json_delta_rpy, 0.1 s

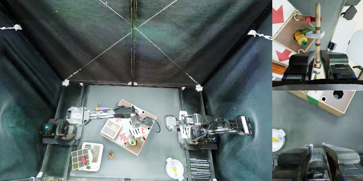R 0 -293 283, 2 22 -97, 100 -1 2, 17. L -66 -35 233, -49 -12 -87, -82 -29 50, 4. Camera -220 -21 1244, 43 -1 -90, 3 -100 3

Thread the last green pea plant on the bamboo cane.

{"right": {"position": {"x": -0.1, "y": 0.0, "z": 0.5}, "grip": 0.31}, "left": {"position": {"x": -0.1, "y": 0.5, "z": -1.9}, "grip": 0.00}}
